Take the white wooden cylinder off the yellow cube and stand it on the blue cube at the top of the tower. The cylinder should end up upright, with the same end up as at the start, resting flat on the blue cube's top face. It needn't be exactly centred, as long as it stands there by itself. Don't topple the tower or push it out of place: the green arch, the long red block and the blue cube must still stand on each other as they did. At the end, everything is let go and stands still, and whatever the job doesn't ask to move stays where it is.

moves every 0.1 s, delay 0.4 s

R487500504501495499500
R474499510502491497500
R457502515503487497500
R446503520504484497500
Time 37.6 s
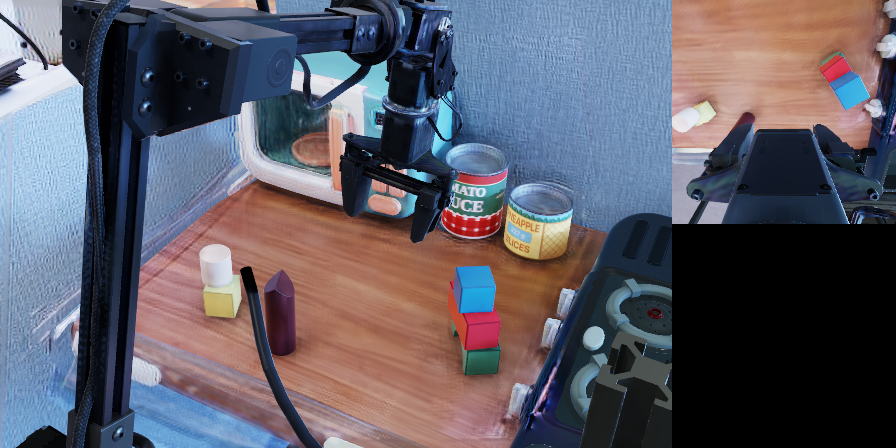C535 R512599398490599494415495553056

R442509520503482496500
R442515520502482496500
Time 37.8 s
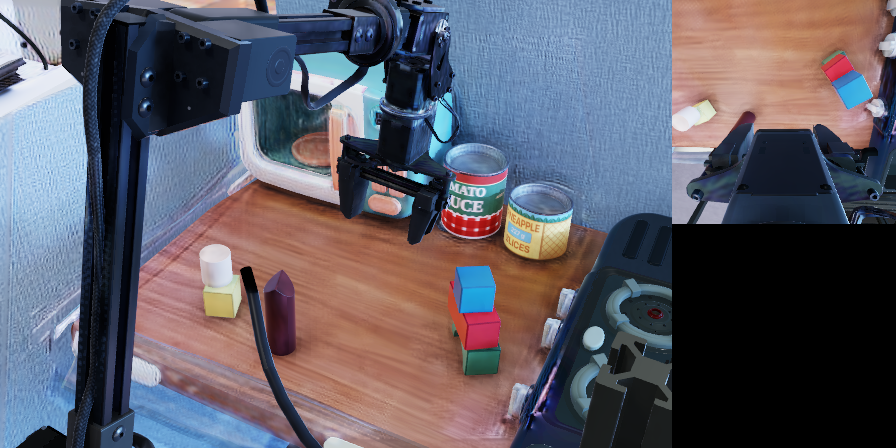C535 R511599398490599494415494553056

R446517517502482497500
R452517515502482497500
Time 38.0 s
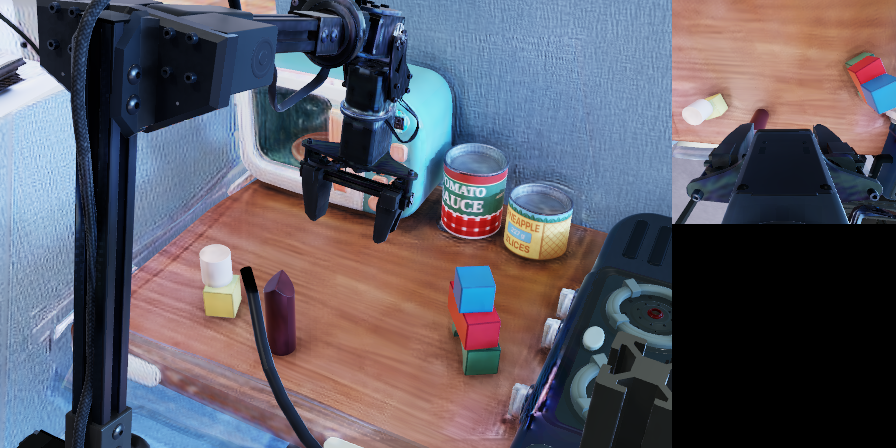C535 R501602402491599494410494544056

R465518510501485497500
R476519507501487497500
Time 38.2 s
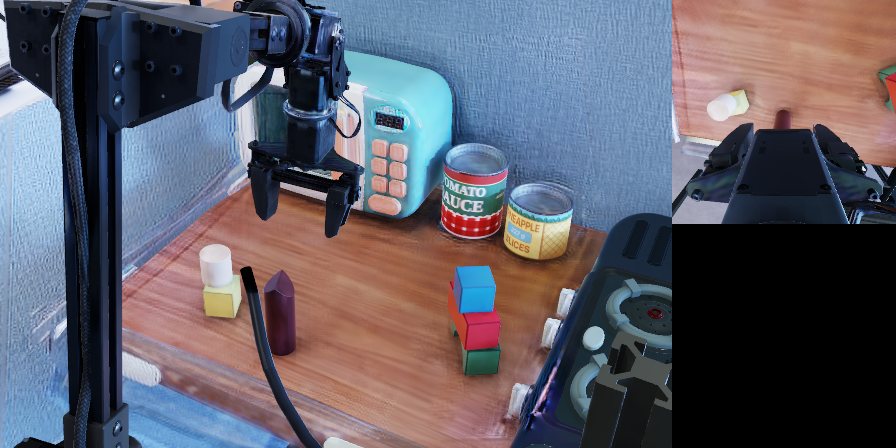C535 R491604406494600495406496534056

R488515503501491498500
R494512500501495499500
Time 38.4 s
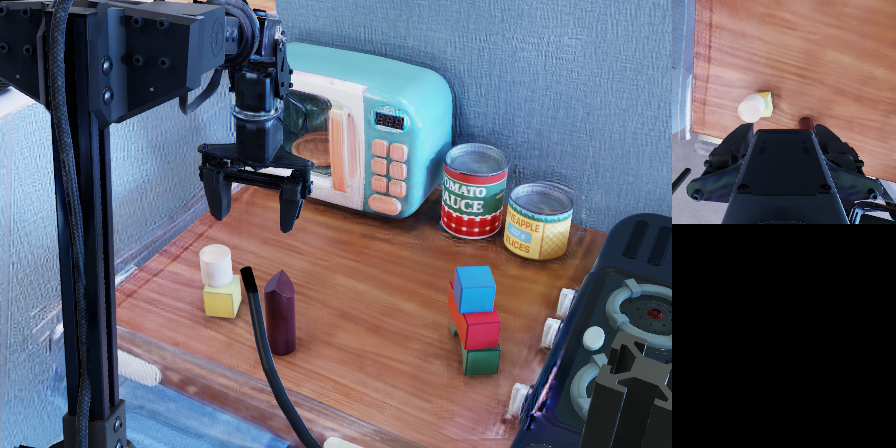C535 R481606409496600498403497523056

R498506500
R498502500
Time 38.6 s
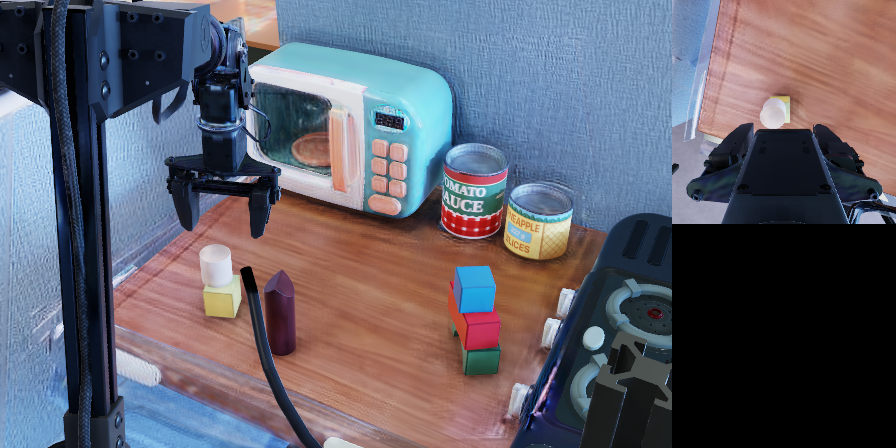C535 R476609411498600498401498515056

hold
hold
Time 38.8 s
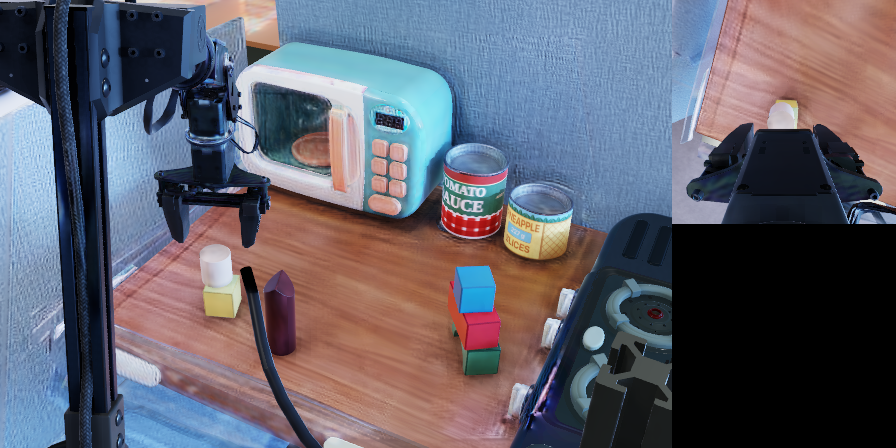C535 R473613412499600499400499510056

hold
hold
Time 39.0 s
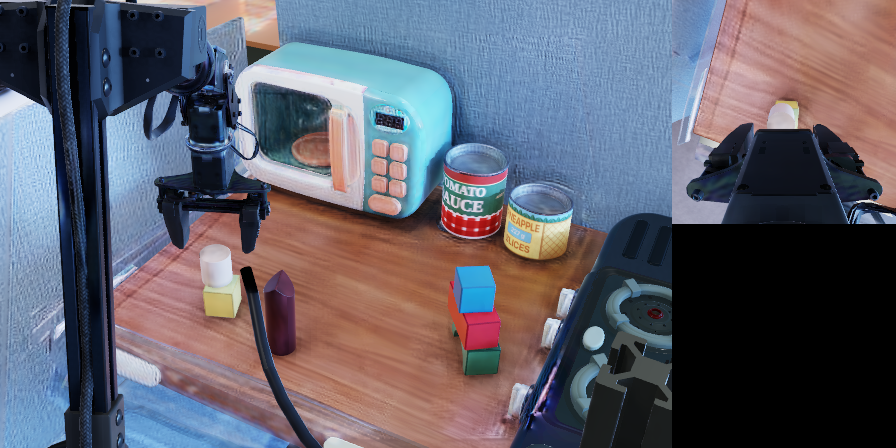C535 R473614411499600499400499509056

hold
hold
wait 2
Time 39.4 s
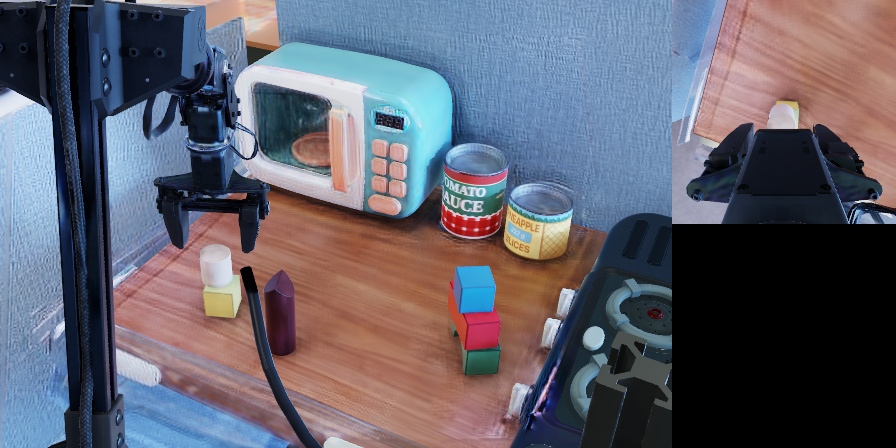C535 R473614411499600499400499509056

R500506501500499499500
R499511501
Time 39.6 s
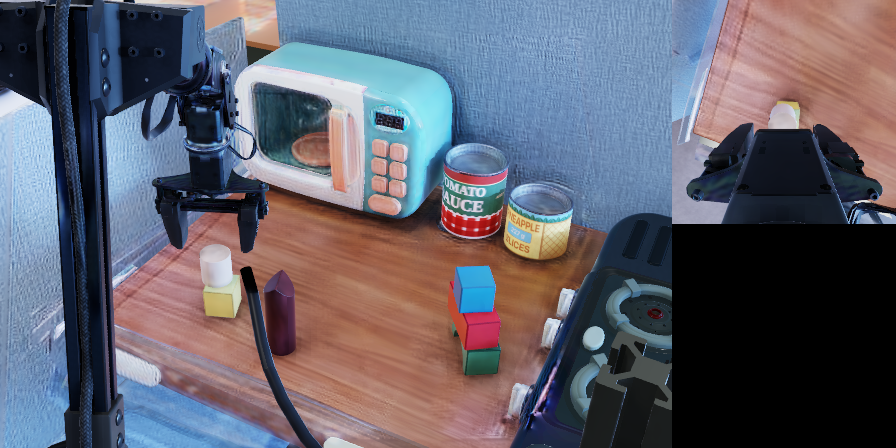C535 R473614411499600499400500508056

R498513500500498499500
R498511500
R499509500
R499508499
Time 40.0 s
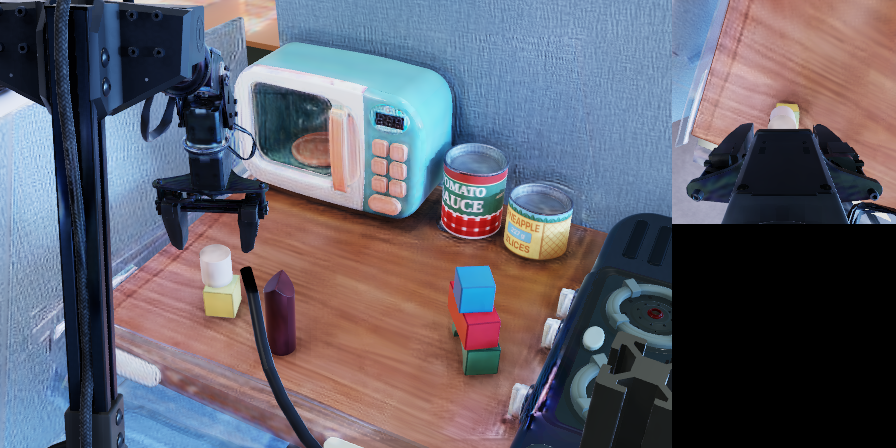C535 R473615412500600500400500507056

R500508499
R500508500
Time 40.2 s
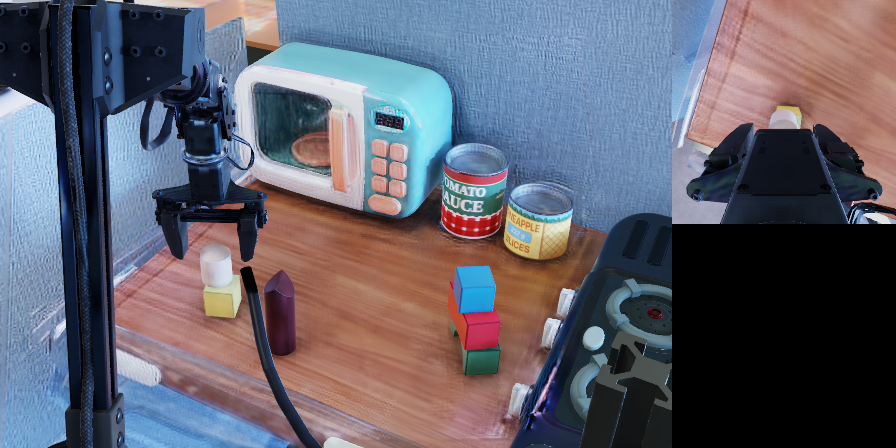C535 R473617412501600500400501506056

R500506500
R500504499
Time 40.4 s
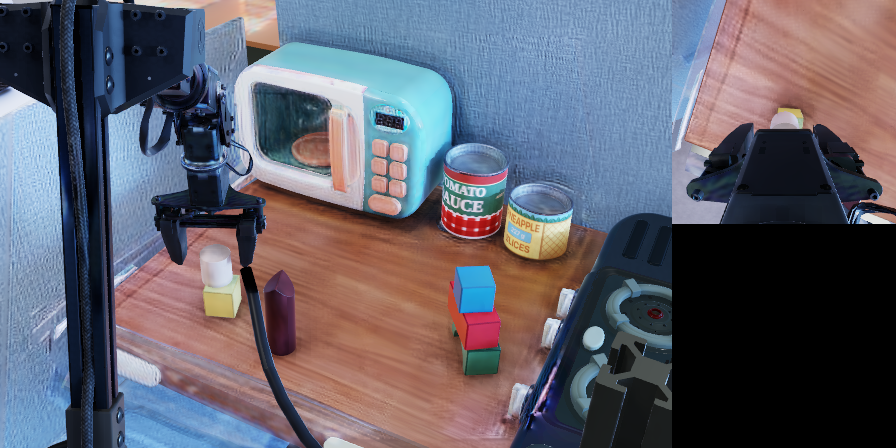C535 R472618412501600500400501506056

R500502500500500500460
R500501500500500500460
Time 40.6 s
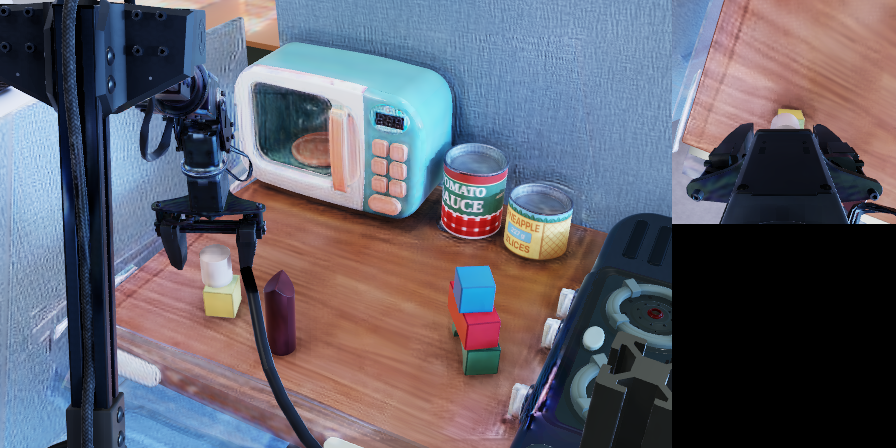C535 R472620412501600500400501506056

R500501500499500500460
R500501500500500500473
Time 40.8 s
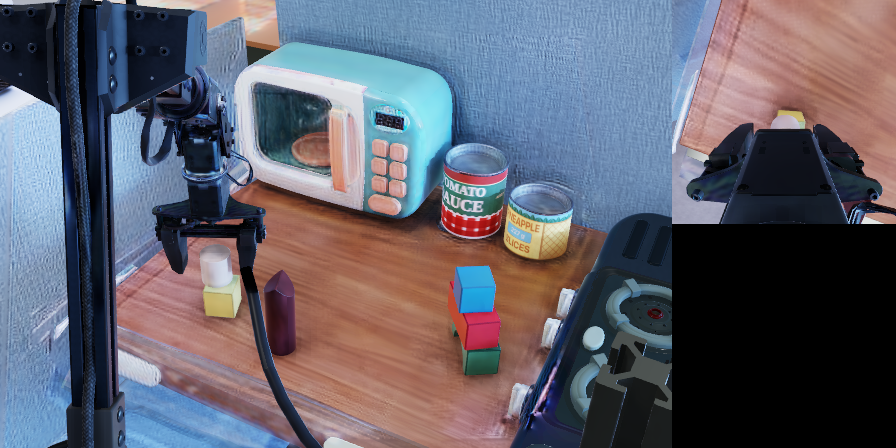C535 R472621412501600500400501506056

R500501499500500500473
R500500500500500500473
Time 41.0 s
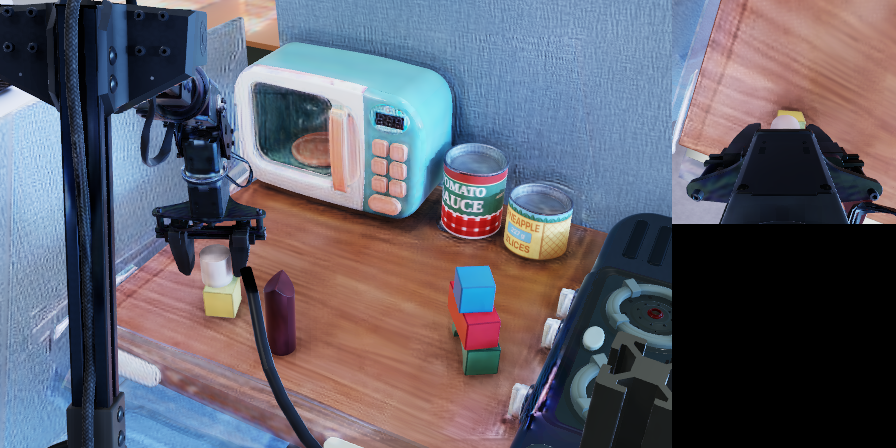C535 R472621412501600500400501506035

hold
hold
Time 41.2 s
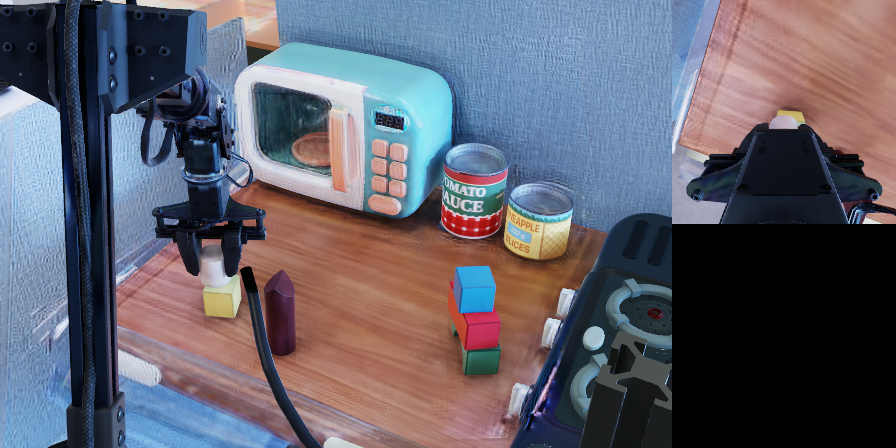C535 R472621412501600500400501506028

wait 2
R500492503
R500483506501500500490
R510473501501502500490
R521465496502504500490
R536461493503506500490
R547461491503507500490
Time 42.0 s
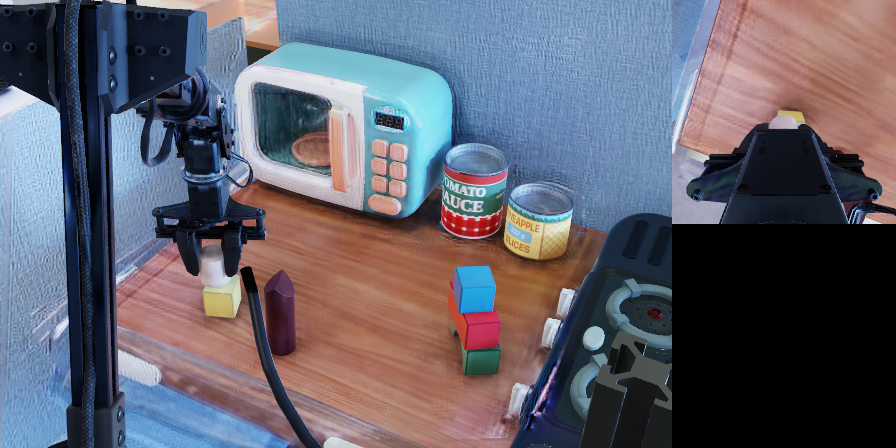C535 R472621411501600499400501506028

R554467488503509500490
R557471487503509500490
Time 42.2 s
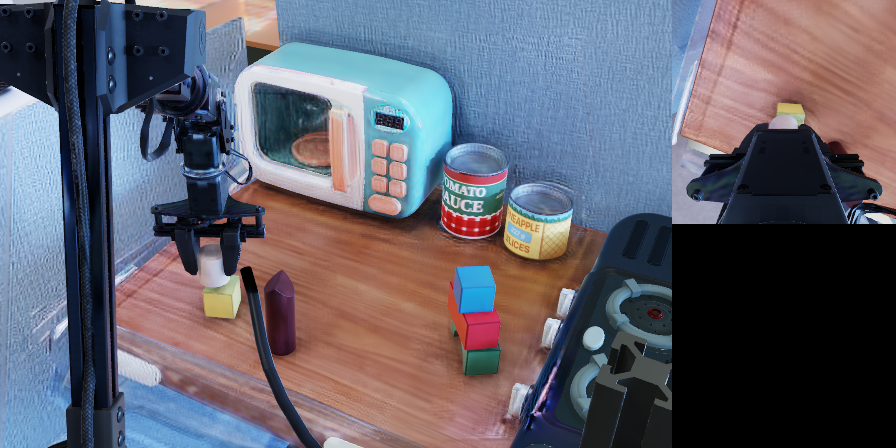C535 R473619410501600496400501505028

R558478485501509500490
R559483484501509500490
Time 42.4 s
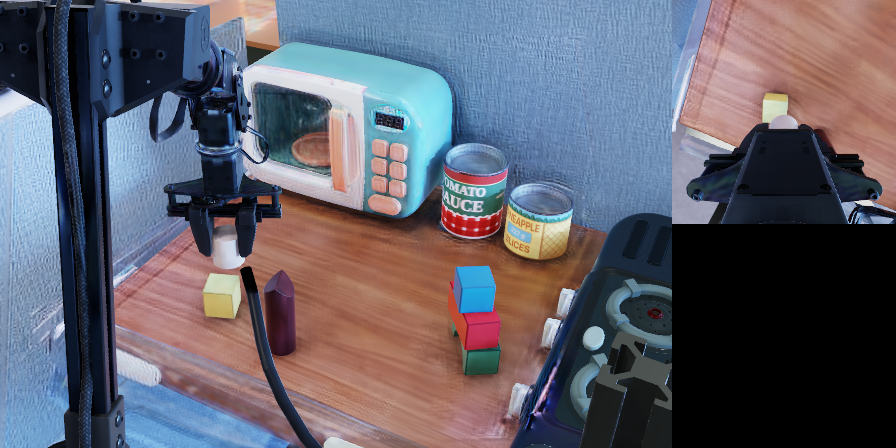C535 R479612408501600496400501506028

R559487482501509500490
R559489482501510501490
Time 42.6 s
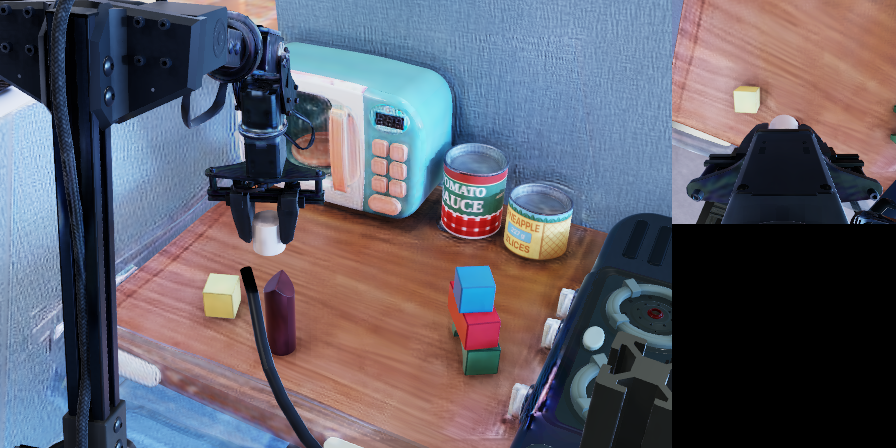C535 R486608407501600497400501508028

R555491483502510501490
R551496484501509500490
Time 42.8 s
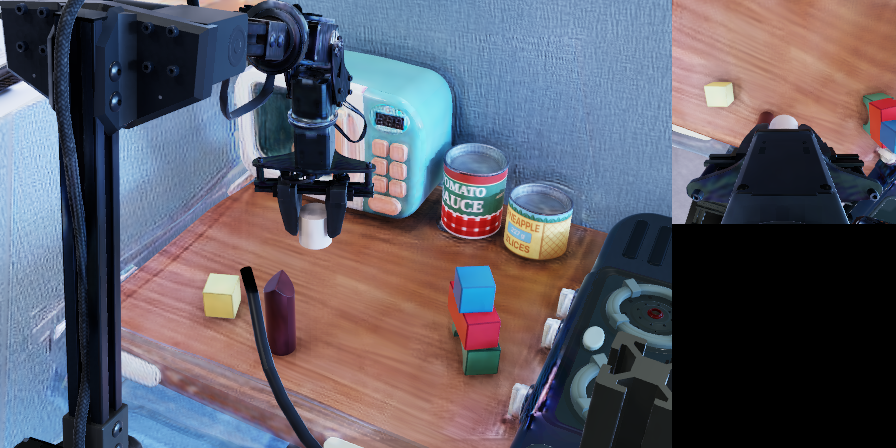C535 R496604404501600496401501512028

R541502487501508500490
R533505490502507500490
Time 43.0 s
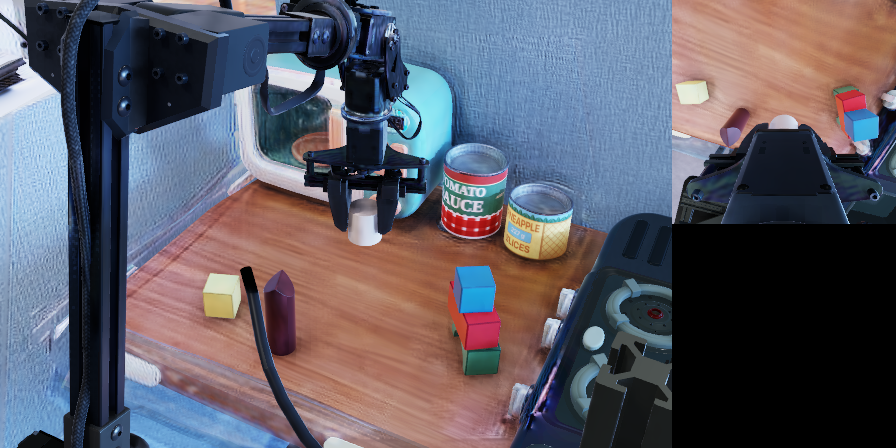C535 R510601401501600498401502516028

R518509493501505500490
R506511496500504501490
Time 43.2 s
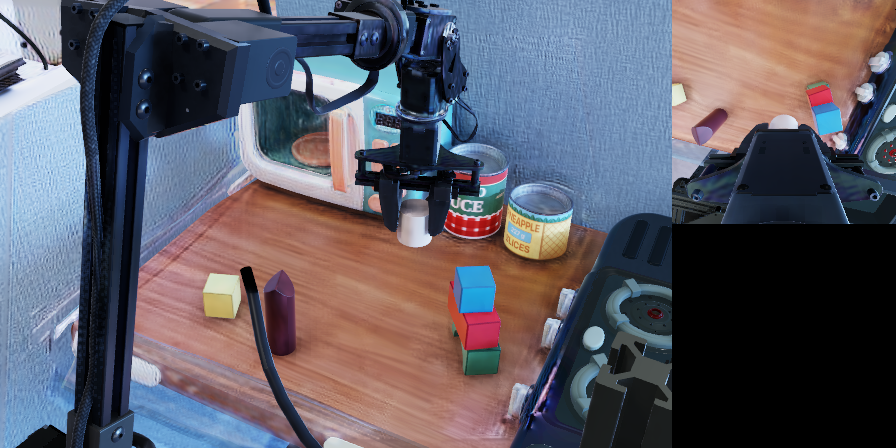C535 R520600398501600499402501521028

R502507498
R502503499
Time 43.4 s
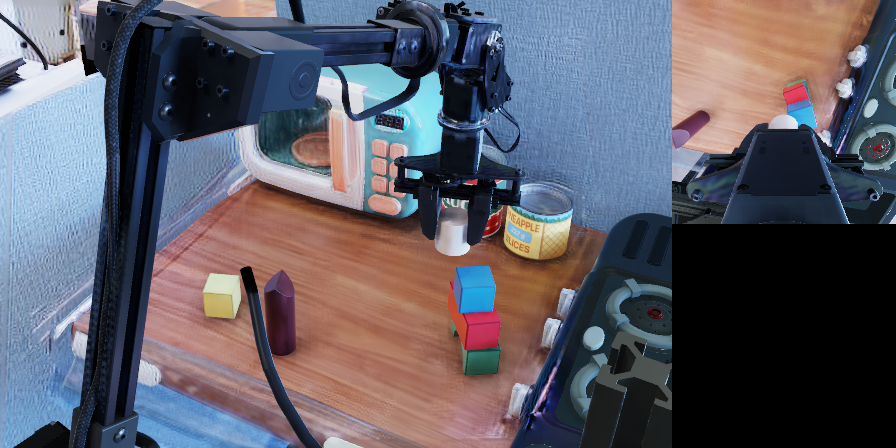C535 R526601396501600498403501525028

R502501499
R502500498
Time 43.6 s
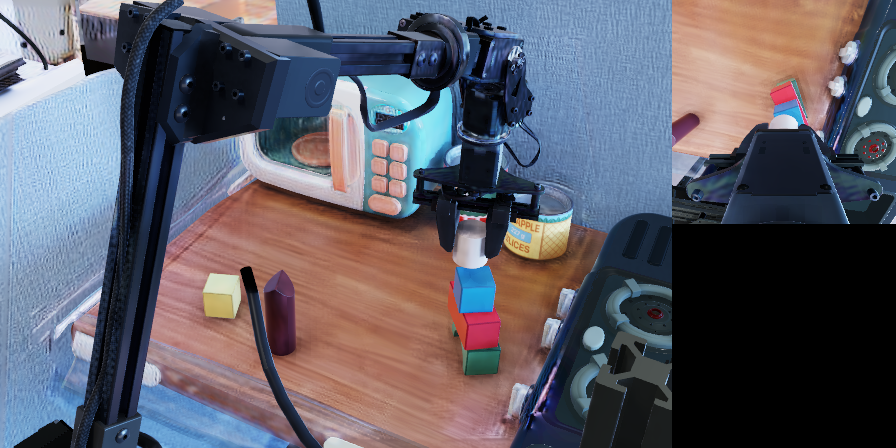C535 R529603395501600499404501527028

R502500498
R502499498
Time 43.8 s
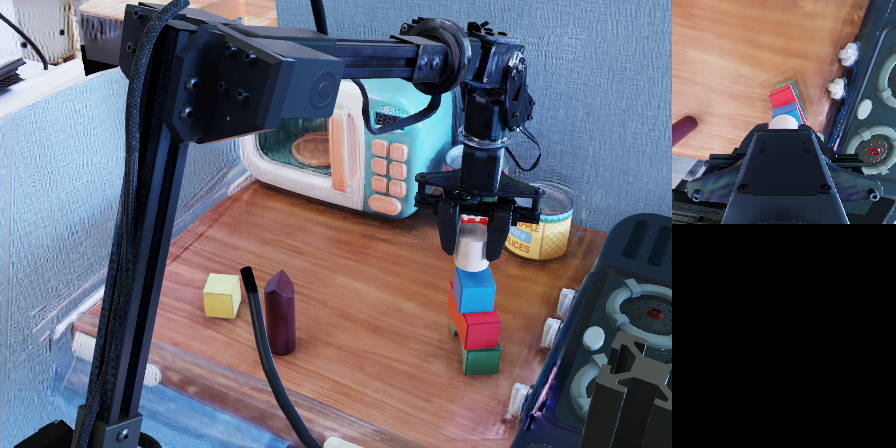C535 R529604395501600499404501527028

R502499499
R502499498
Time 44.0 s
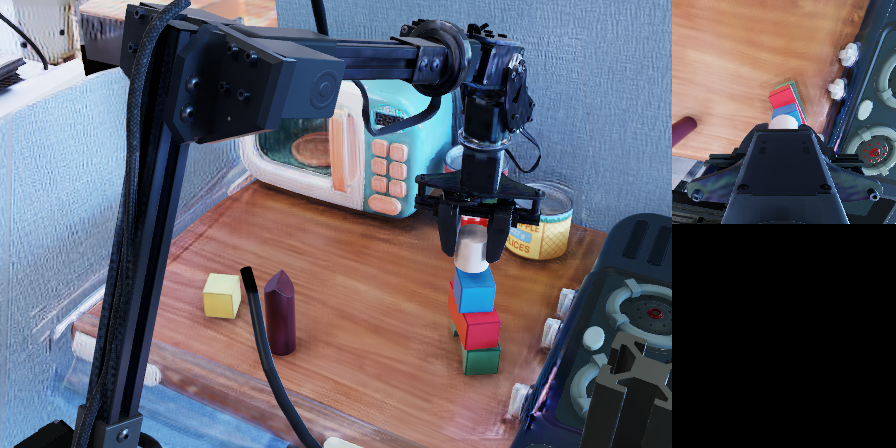C535 R529604395501600499404501527028

R501499499
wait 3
R502499497501500499490
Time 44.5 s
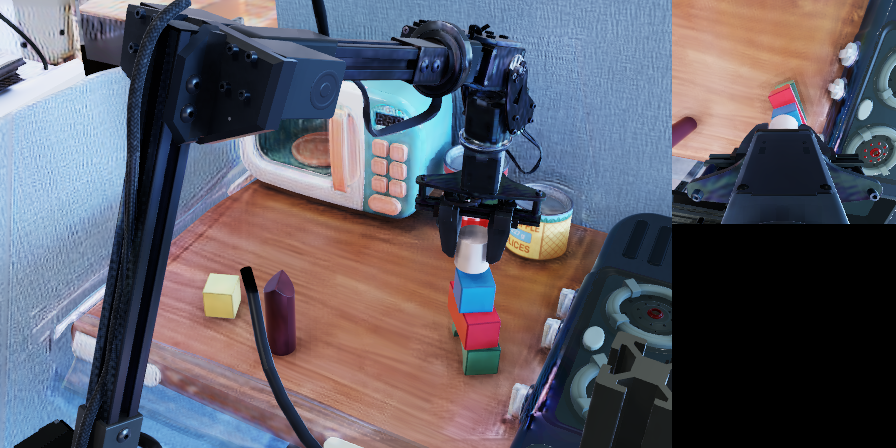C535 R529604395501600499404501528028

R503499495
R502502496
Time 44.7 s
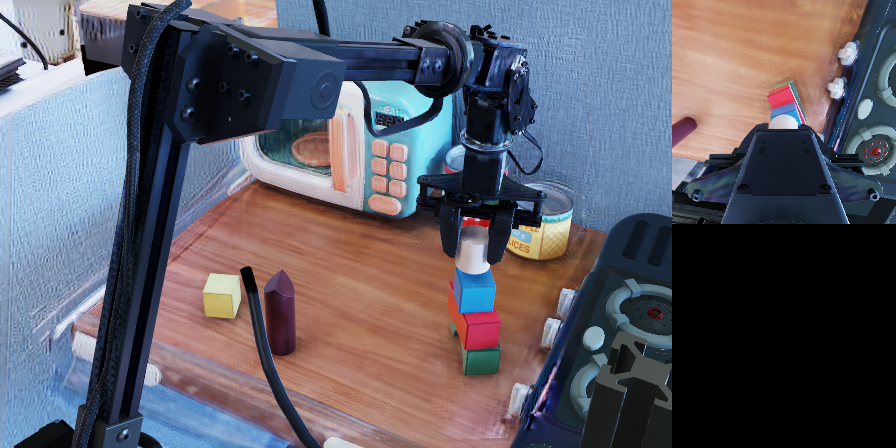C535 R530604395501600499404501528028

R501505499
R500507500
R499505500
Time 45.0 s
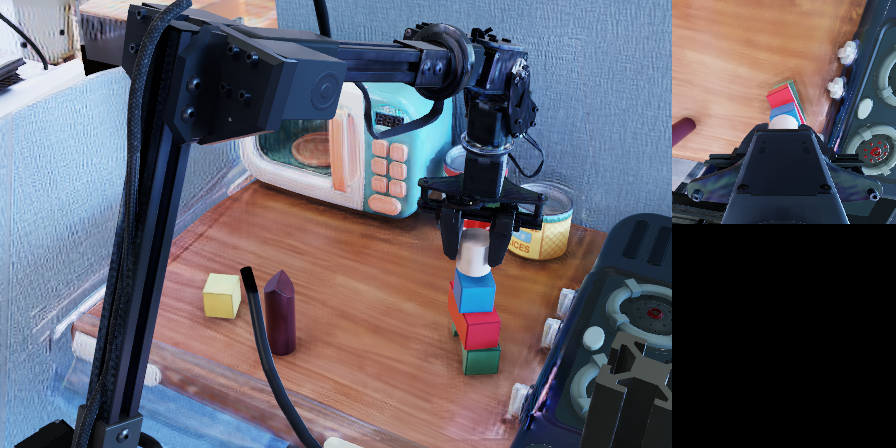C535 R530605394501600499404501529028

R499504500
R499504500
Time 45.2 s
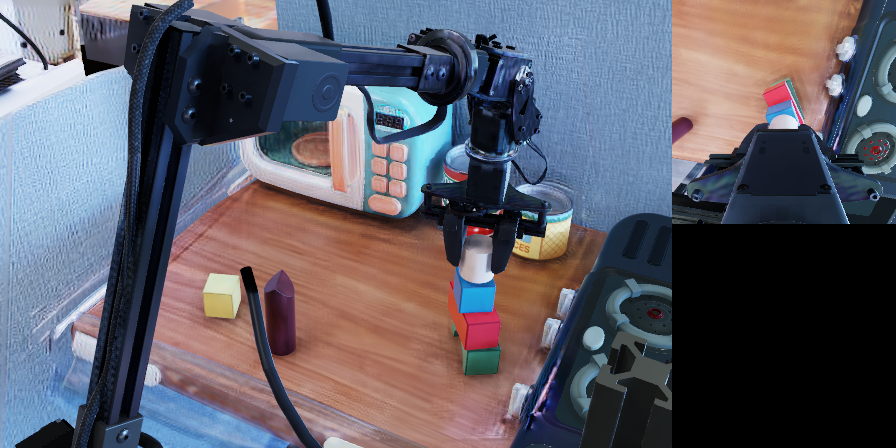C535 R530606394501600499405501530028

R500502500
hold
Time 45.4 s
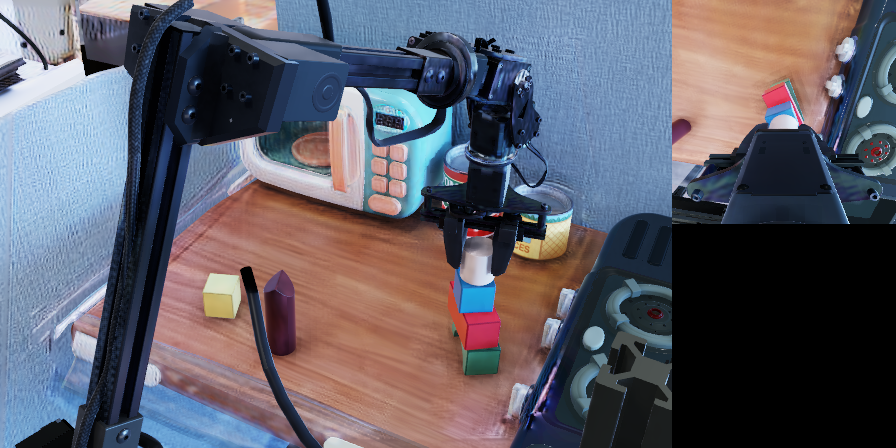C535 R530606394501600500405501530028

hold
hold
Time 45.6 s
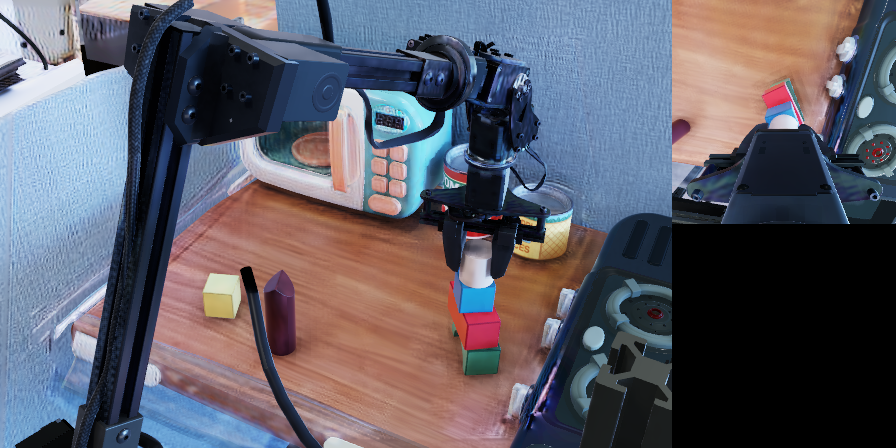C535 R530607394501600500405501530028

hold
hold
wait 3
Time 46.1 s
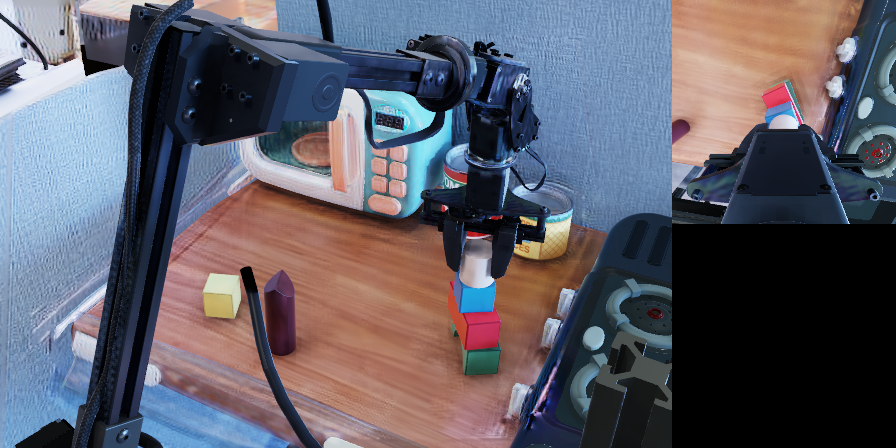C535 R530607394502600500404501529028

R500501500499500501520
R500501500499500501520
R499501500499500501516
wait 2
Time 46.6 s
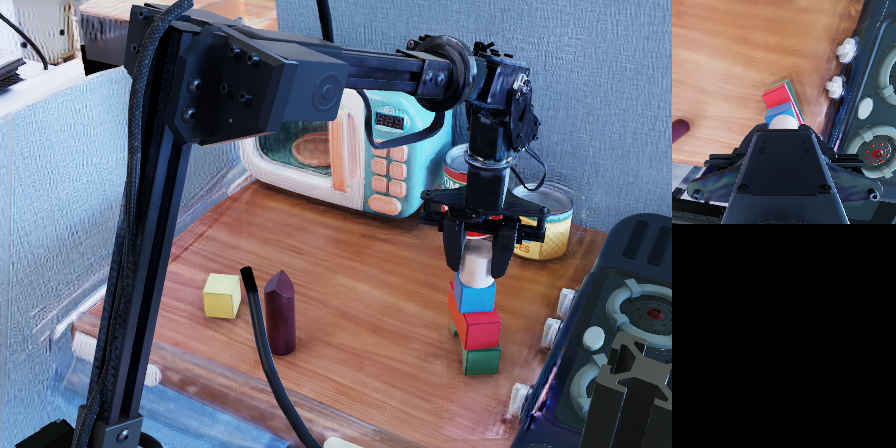C535 R530607394502600500404501529029

hold
hold
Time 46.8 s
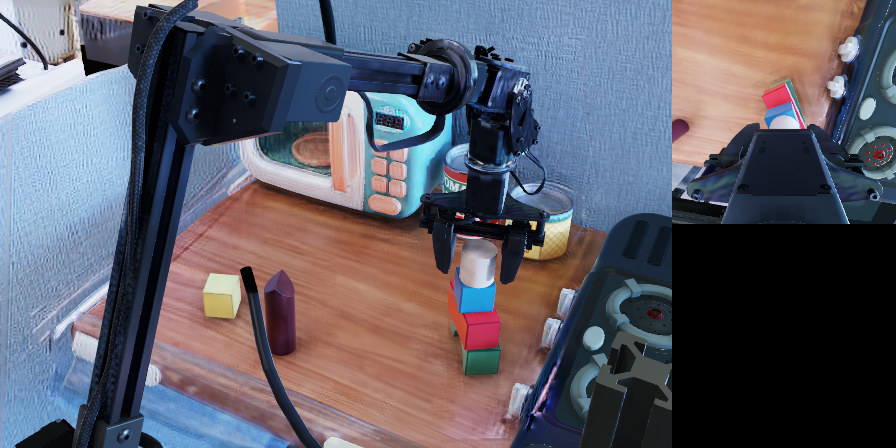C535 R530608394501600500404501529045

R501487501501500499510
R501475501501500499510
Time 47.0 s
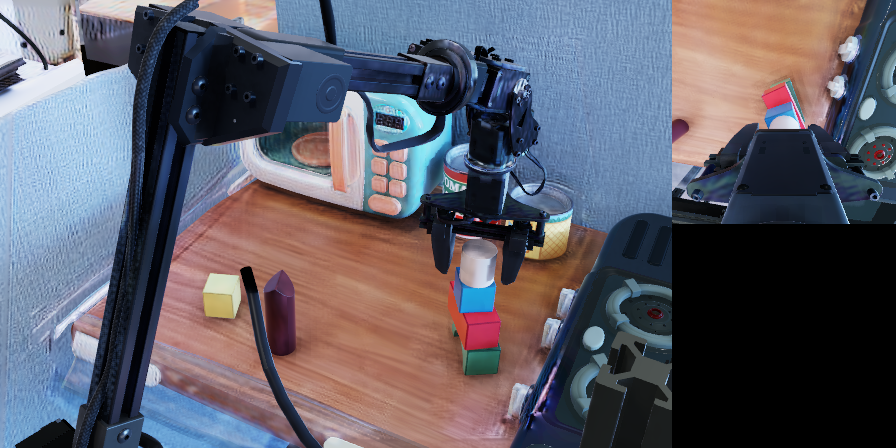C535 R530608394501600500404501529046

R500464501501500499505
R501455502
R502469502
R502487502
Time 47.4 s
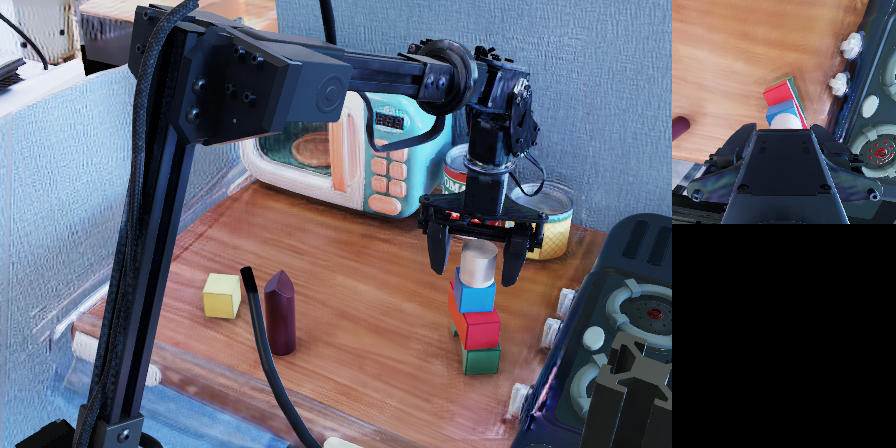C535 R530607393499600498404500529053

R501496500
R500497500
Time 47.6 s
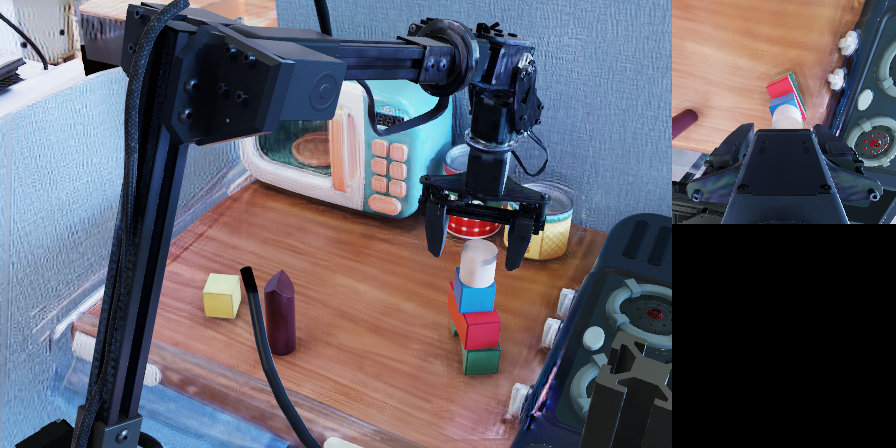C535 R530601393498600497404499529055

R500497500
R500497500
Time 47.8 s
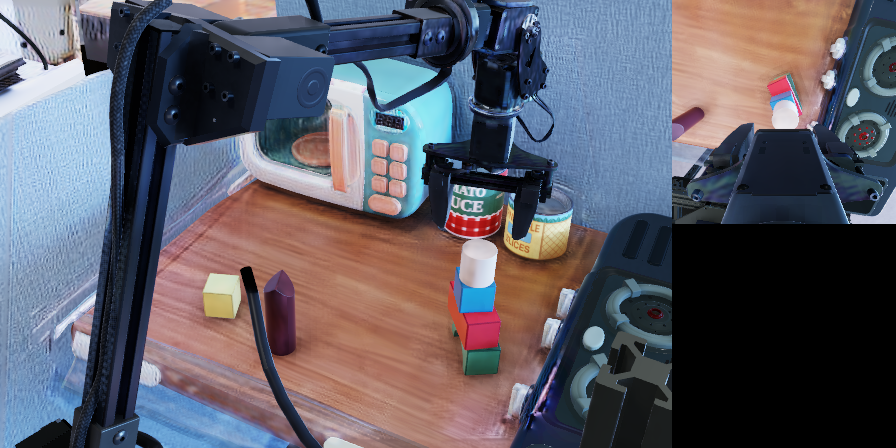C535 R530596393500600498404500529055

R500497501
R501498500
R501498500
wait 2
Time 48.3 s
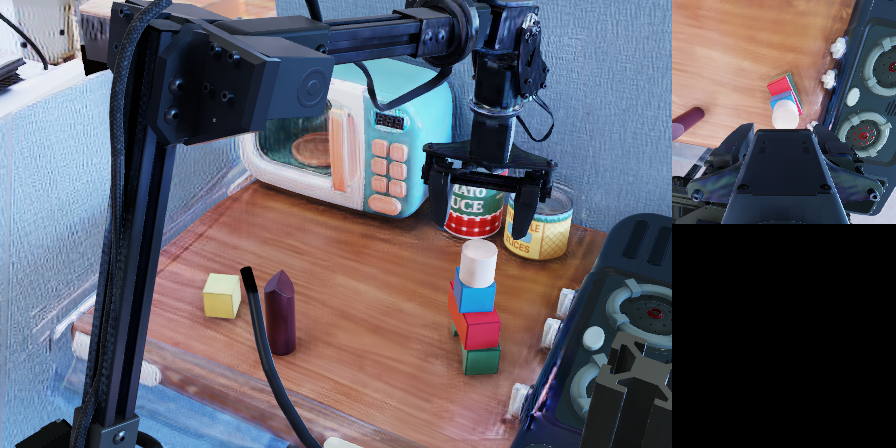C535 R530596393500600498404500529055

hold
hold
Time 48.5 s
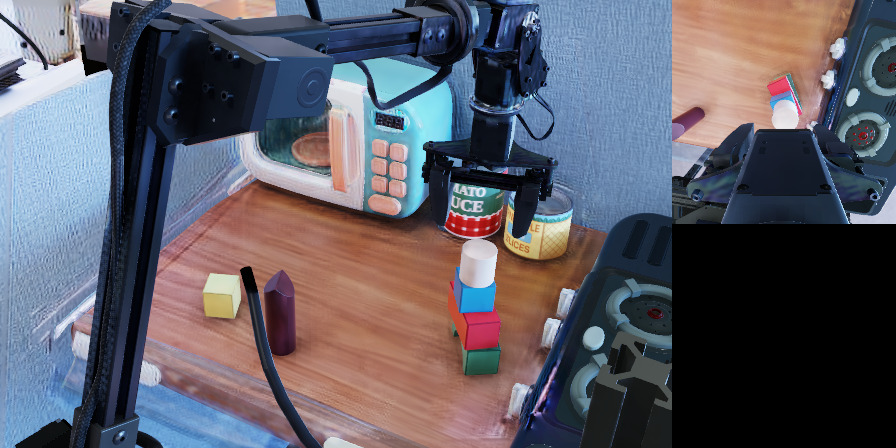C535 R530596393500600498404500529055

hold
hold
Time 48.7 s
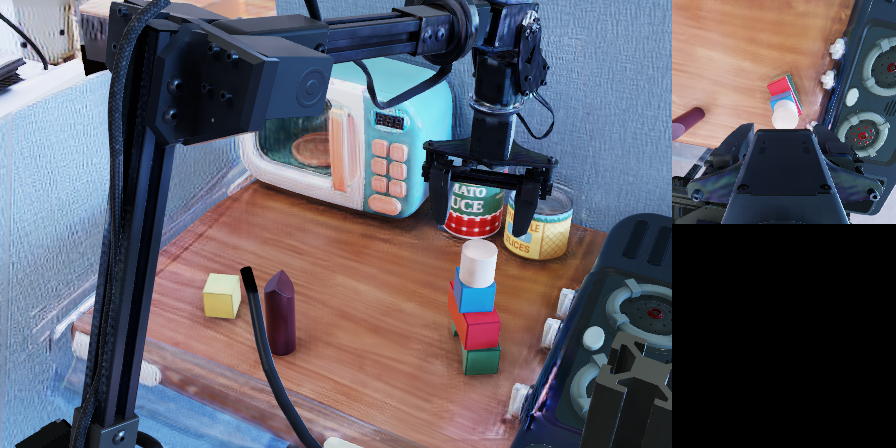C535 R530595393500600499404501529055

hold
hold
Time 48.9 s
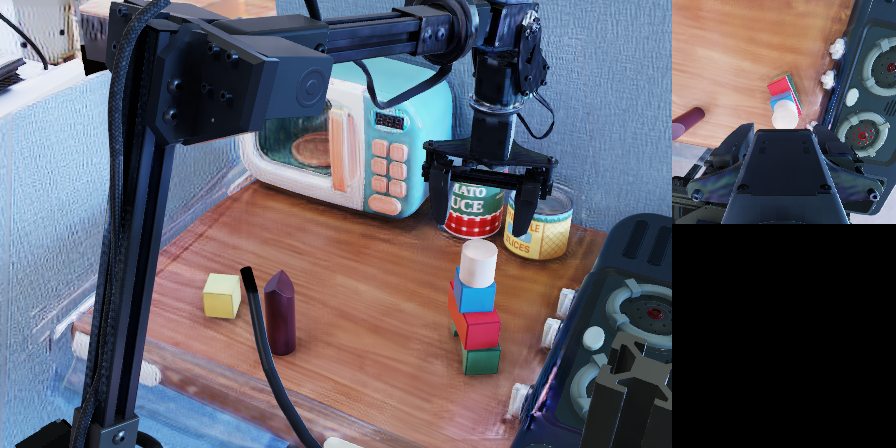C535 R530595393500600499404501529055

hold
hold
